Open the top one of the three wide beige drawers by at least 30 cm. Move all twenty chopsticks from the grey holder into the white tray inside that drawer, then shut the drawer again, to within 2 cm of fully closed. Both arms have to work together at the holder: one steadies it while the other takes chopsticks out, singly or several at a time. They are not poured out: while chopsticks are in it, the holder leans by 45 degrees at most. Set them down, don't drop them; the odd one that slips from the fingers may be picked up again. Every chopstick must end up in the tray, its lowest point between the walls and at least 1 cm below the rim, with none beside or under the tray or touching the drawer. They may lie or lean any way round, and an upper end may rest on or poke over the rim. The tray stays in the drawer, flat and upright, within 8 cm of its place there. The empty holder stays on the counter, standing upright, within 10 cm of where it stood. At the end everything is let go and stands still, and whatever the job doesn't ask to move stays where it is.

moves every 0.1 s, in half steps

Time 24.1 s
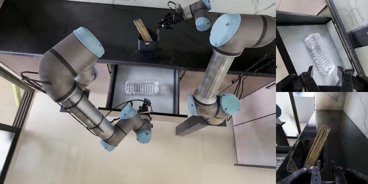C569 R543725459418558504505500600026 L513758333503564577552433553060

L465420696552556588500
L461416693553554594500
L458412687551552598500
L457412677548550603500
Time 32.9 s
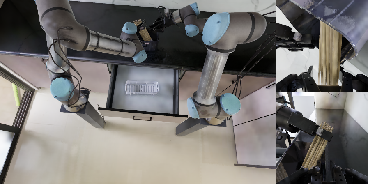C569 R529734460418558504505499600026 L512727466540524588426565516060

R494508499 L503506508
R496508499 L501506508
R496508499498500500474 L501506506
R498506498498500500474 L499506504
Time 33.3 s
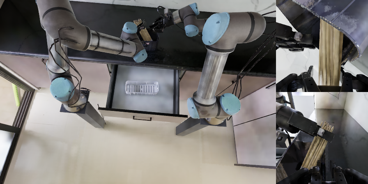C569 R528735460418558504505499600026 L513727467540524588426565516060

R500506500498500500474 L498506502
R500504500 L498504502
R500504500500500500484 L498504502
R500504498
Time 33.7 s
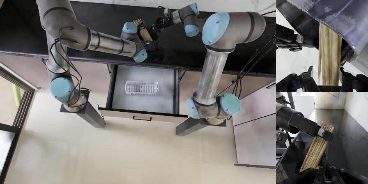C569 R528735460418557504505500600004 L513727468540524588426565516060

R500504498
hold
hold
hold
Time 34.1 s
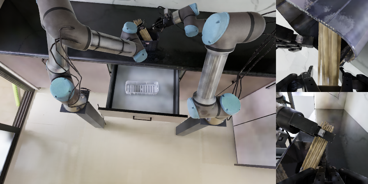C569 R528735460418557504505499600004 L513728468540524588426565516060

hold
hold
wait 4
L500500500500498500460
L500500500500498500460
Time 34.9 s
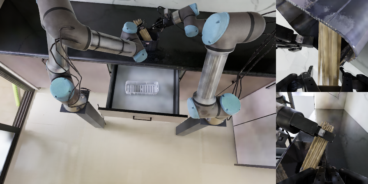C569 R528735460418557504505499600004 L513727468540524588426565516060

L500500500500498500460
hold
L500502500500500500460
L500502500500500500468
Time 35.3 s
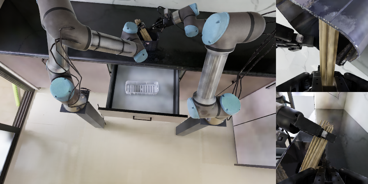C569 R528735460418557504505499600004 L513727468539524589426565516021

L502502498500500500479
L502502498500502500479
L502502498500502500480
hold
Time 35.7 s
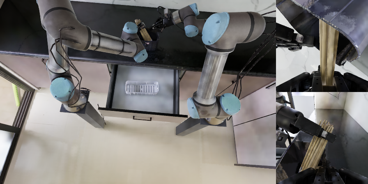C569 R528735460418557504505499600004 L513727468539524589426565516021

hold
hold
hold
R493498505491500491497 L493500505494496499490
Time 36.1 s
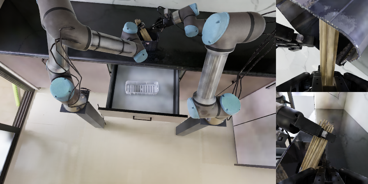C569 R528735460418557504505499600004 L513727468539523589426565516020

R483492512486500484497 L483496510485492496490
R478488517481500478497 L478494515479490495490
R470486520478500473497 L470494520475486493490
R467484523476500471497 L467492523471484492490
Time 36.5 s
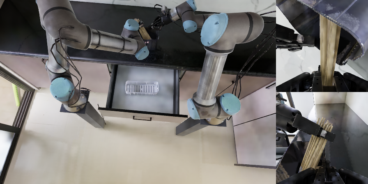C569 R526735461423564500505506600004 L510727469536529588426567508019

R469484522478500471497 L468492520471486492490
R469486524476500471497 L467494523471486492490
R469490524476500471496 L465496523469486492482
R469492526476500471496 L463496525469486492483
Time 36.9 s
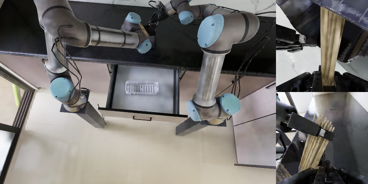C569 R522733464431572493506515599004 L506726472532539586428570495017

R469494524478500471496 L461498525466486490483
R469496524478500471496 L459500526466488490490
R471496524478500471496 L457502528466488490485
R476498519481500476496 L465502523473490492486
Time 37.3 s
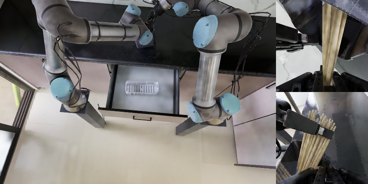C569 R519733467441579486509524597004 L502726475529549582432571482012

R476500519481500476496 L465506523473492492488
R476500517481500476496 L465508523473492492489
R474502520481500476496 L463510523471492492490
R478502517483500478496 L466510521473492494490
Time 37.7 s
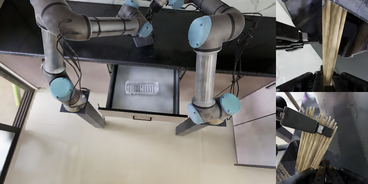C569 R516733469447583480511530595004 L498727477528557578434570472010

R483502512488500483496 L464504521473492495490
R489502508492500489496 L462500521473492497490
R494502503495500495496 L468496518477494497491
L464494519476494499491
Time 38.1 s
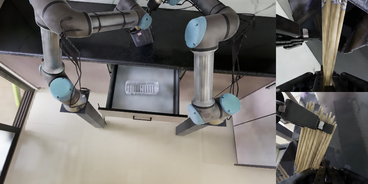C569 R514733471453585476513533593004 L493727480526565571437567462009

L464494519474494499491
L468494518478494499491
L464498519479496495492
L462500519480498488492
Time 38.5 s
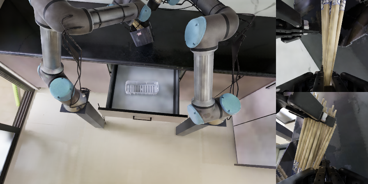C569 R514733471453585476513534593004 L490726482525571566438564455009

L460504521482498484492
L458506522482500482492
L464506519486500484492
R509498493507500507497 L464500517491502475492
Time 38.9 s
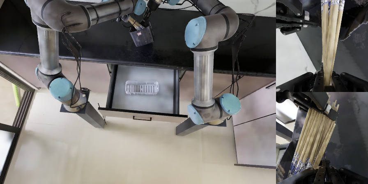C569 R514733471453585476513534593004 L485727485530574560443564449008

R516496486514500516497 L465496513496502466492
R524494481517500520497 L467494510499502464492
R529494476522500525496 L472486504505502459492
R533494473524500529497 L477482497510502456492
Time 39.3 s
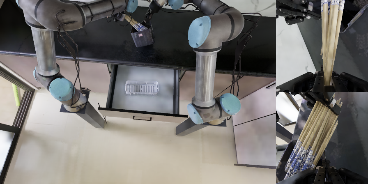C569 R516733469448583480511530595004 L482727486539571559451570448008

R533494473524500529496 L485480494513502458492
R533496473524500529496 L494472489517502459492
R533496475524500529496 L502464486521500461492
R531496476524500529496 L508458483523500463492
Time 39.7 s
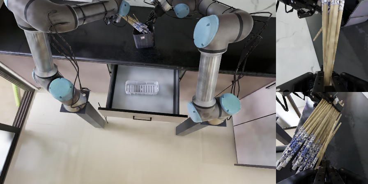C569 R520734466437577489508521598004 L481724485552558563465581454008

R526496480519500522496 L508464485520500471492
R522496483517500520496 L512462484519500475492
R518494485517500518497 L516462482519500479492
R519494487517500518497 L520462481519500479492
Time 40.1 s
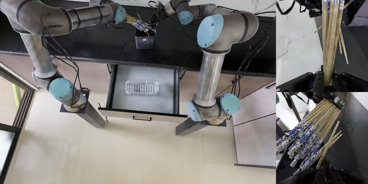C569 R523734464430571494506514599004 L482720483557547567474588461008

R519494487517500518497 L522460483518498482492
R517496488514500516497 L522462483518498482492
R515494490512500515497 L518466485514498484492
R513496490512500513497 L516470486514498486492
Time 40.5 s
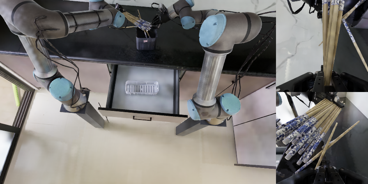C569 R525735462426567498506509599004 L485716481560538571481592467008

R511496492510500511497 L516472486513500488492
R509496495509500509497 L515474488511500490492
R509496495507500509497 L515476488511500490492
R507496495507500507497 L513478488509500493492
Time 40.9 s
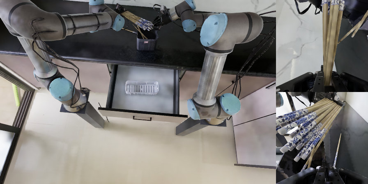C569 R526735461423564500505506600004 L487713480561532573485595471008

R508496497507500507497 L513478490509500493492
R508496497507500507497 L511480490507500493492
R508496497505500505497 L509482493507500495492
R508498497505500505497 L509484493505500495492
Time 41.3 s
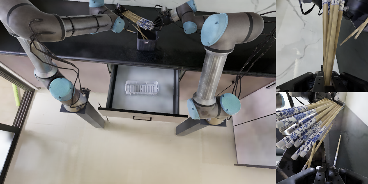C569 R526735461421562501505504600004 L488711479562528573487596474008

R506498497 L507486493505500495492
R506498497 L507486493505500495492
R506498497504500503497 L505486493505500495492
R506500497 L505488493
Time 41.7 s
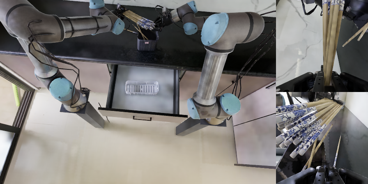C569 R527735460420560502505503600004 L489710478562525574489596476008

R506500499 L505488495
R506500499 L505490495
R506500499502500502497 L503490496504500497492
R506500499 L503490496
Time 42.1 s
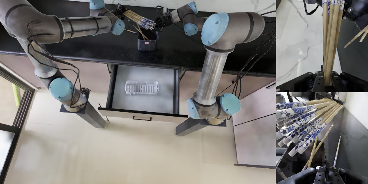C569 R527735460420559503505502600004 L490709478562524574490597477008

R506500499503500504497 L503490496
R506500497 L503490496504500497492
R506500497 L503490496
R506502497 L503490496504500497492
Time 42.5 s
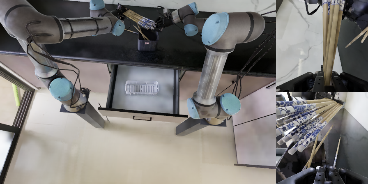C569 R527735460419558503505501600004 L490708477562523575491597478008

R504502497502500502497 L503490496504500497492
R504502499 L503490496504500497492
R504502499 L504492497
R504502499 L502494498
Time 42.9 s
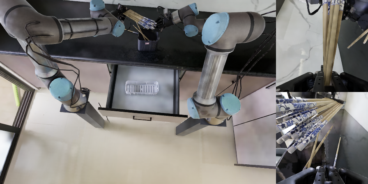C569 R528735459418558504505500600004 L491707477562522575492597479008

R504502499 L500496498
R504502499 L500496498
R504502499
hold
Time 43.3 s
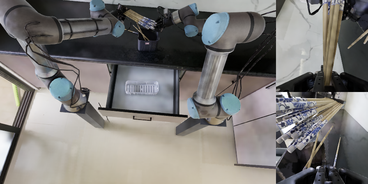C569 R528735459418557504505500600004 L491707477562521575492598479008

hold
hold
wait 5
L503500494
L512496472504500499492
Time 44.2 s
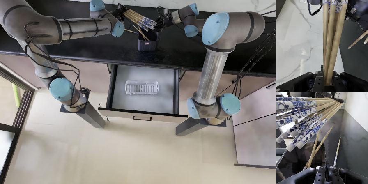C569 R528735459418557504505500600004 L491707476563521575492598480008

L526492438506498499492
L537488400510498499492
L542484361514498498492
L538484330516498496492
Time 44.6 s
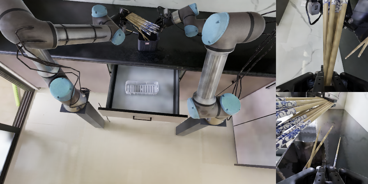C569 R528735459418557504505500600004 L495706466562518576492598483008

L525486307517498494492
L505490298517496492492
L484498300515496490492
L461508313513496488492
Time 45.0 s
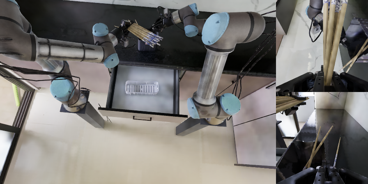C569 R528735459418557504505500600004 L497704442562511578495599490008

L446518334510496487492
L435526361508496487492
L433530390506496487493
L439530417505496489492
